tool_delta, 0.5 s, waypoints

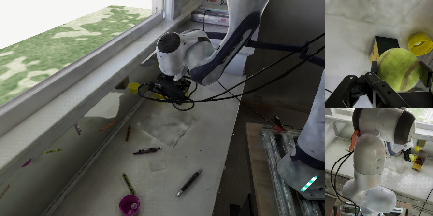R 55 528 793, 11 83 54, -92 -12 36, 63. Camera 645, 0 63 78, 100 0 0

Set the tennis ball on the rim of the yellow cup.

R486561520501482506460
